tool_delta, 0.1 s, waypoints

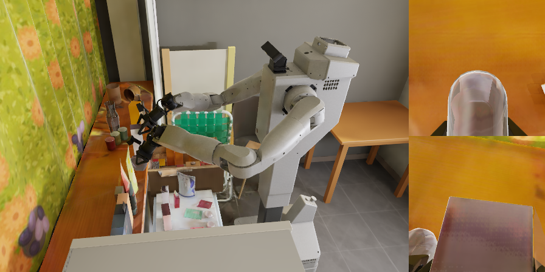R -328 830 1269, -75 58 -31, -38 0 92, 54. L -327 948 1168, -58 81 5, 8 -1 100, 34. Base. Head 0 41. Camera 1373, 0 56 83, 100 0 0

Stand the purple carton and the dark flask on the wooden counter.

R507510510496502502459 L499501512499499501466 B500500500
